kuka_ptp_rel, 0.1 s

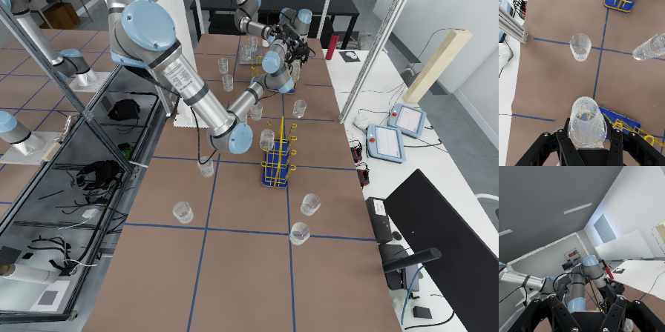R joints 46 -43 87 2 105 61, 548 41 522, 31 95 3, 83 -25 -50, 88. L joints -58 -136 -83 -81 -127 38, 656 246 218, 0 0 -100, -99 -13 0, 71. Camera 403 -1122 1004, -2 57 -82, 100 5 1

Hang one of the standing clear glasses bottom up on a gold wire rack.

L: PTP_REL {A1 0.25, A2 0.12, A3 0.55, A4 -0.83, A5 0.13, A6 -0.27}
L: GRIP(39.9)
